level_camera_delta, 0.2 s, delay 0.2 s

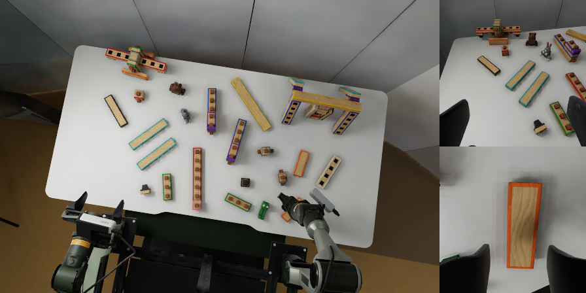R 258 1245 -85, 0 100 -2, 75 -1 -67, 48. L -333 1017 -38, 16 52 84, 98 4 -21, 100. Camera 1295, 0 99 11, 100 0 0

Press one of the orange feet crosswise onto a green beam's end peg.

R502502497501501500501
